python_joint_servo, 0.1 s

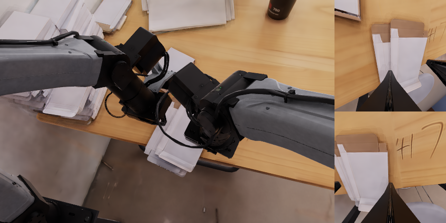R joints 53 111 75 -46 4 69, 238 -9 36, 14 7 -99, -26 -96 -11, 0. L joints -28 99 58 -38 18 -16, 267 110 39, 1 -35 -94, -25 -91 34, 0. Camera 40 -10 558, 43 19 -88, 23 -97 -10
right.servo_j([0.928, 1.935, 1.310, -0.799, 0.068, 1.198])
right.gripper.move(0.000)
left.servo_j([-0.494, 1.733, 1.015, -0.667, 0.307, -0.271])
left.gripper.move(0.000)

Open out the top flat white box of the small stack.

right.servo_j([0.924, 1.931, 1.287, -0.785, 0.068, 1.196])
left.servo_j([-0.487, 1.754, 1.011, -0.652, 0.308, -0.267])
